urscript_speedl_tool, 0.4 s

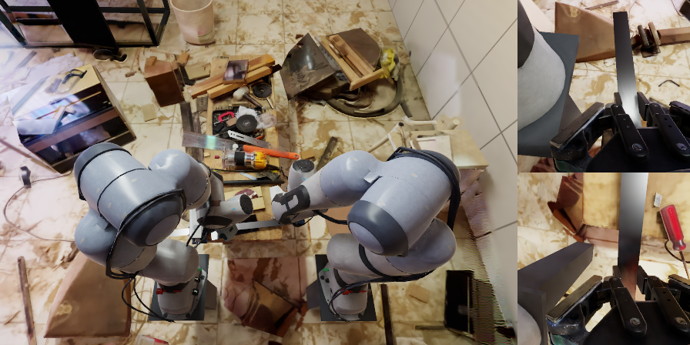R 145 1097 373, 2 98 -19, -13 19 97, 26. L -270 1090 327, -67 74 -3, -10 -5 99, 27. Camera 1118, 0 88 48, 100 0 0

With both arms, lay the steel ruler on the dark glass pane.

speedl(in_tool([0.000, 0.002, 0.011, 0.00, -0.02, 0.00]), a=5) # right
rq_move(254) # right
speedl(in_tool([-0.007, -0.002, 0.009, -0.01, 0.00, 0.00]), a=5) # left
rq_move(255) # left
